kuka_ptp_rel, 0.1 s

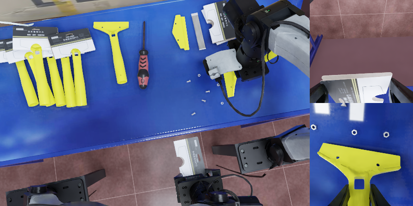R joints 15 90 59 -65 -1 -80, 225 -247 59, -11 -2 -99, 99 9 -12, 22. L joints -101 124 88 -58 -20 80, -18 -79 5, 34 0 -94, 3 100 0, 67. Camera 75 7 799, 15 -3 -99, -20 -98 0

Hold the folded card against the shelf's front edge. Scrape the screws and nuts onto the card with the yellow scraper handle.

R: PTP_REL {A1 0.01, A2 -0.05, A3 0.03, A4 -0.04, A5 0.00, A6 0.01}
R: GRIP(0.0)
L: PTP_REL {A1 0.04, A2 -0.04, A3 -0.04, A4 0.02, A5 0.00, A6 0.09}
L: GRIP(26.7)
